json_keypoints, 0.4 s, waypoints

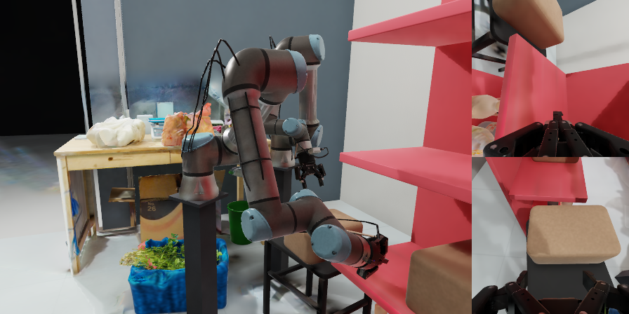R -259 -159 136, -41 24 -88, 50 87 0, 87. L -641 246 100, -21 -86 -46, -28 -39 88, 0. Camera -785 1114 557, 59 -78 -21, -79 -61 0
{"right": {"points": [-210.8, -187.6, 241.8, -286.2, -205.9, 135.6, -232.7, -112.7, 135.9]}, "left": {"points": [-615.1, 349.4, 155.0, -643.6, 241.8, 109.1, -638.0, 249.6, 91.6]}}

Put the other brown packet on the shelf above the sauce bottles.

{"right": {"points": [-210.8, -187.6, 241.6, -286.3, -206.1, 135.5, -232.8, -112.7, 135.7]}, "left": {"points": [-500.3, 186.2, 140.6, -504.6, 85.9, 74.0, -497.9, 97.7, 59.0]}}
